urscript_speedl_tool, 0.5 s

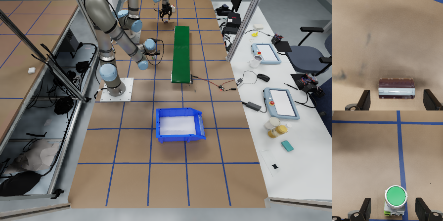R -133 937 1127, -1 80 61, 100 0 1, 64. L -14 949 1738, 1 100 0, -94 1 -35, 74. Camera 986, -1 88 48, 100 1 0

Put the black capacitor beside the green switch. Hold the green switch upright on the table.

speedl(in_tool([0.000, 0.001, 0.011, 0.00, 0.00, 0.00]), a=5) # right
rq_move(67) # right
speedl(in_tool([0.001, 0.000, 0.017, 0.00, 0.00, -0.01]), a=5) # left
rq_move(39) # left
